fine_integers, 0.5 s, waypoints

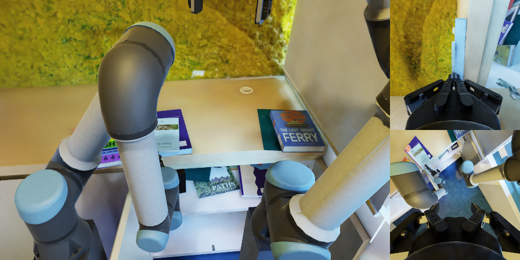R -99 -98 1063, 0 0 -100, -57 -82 0, 85. L 317 51 434, 99 15 0, 0 0 -100, 1. Camera -504 -18 1183, 79 -7 -61, -9 -100 0
-9871,-9753,106319,29976,-9336,-39,8492,31711,5083,43390,-12790,10980,-10979,103

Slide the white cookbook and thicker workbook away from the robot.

-9876,-9757,106326,29980,-9338,-42,8496,32506,5218,43405,-12783,10976,-10975,7
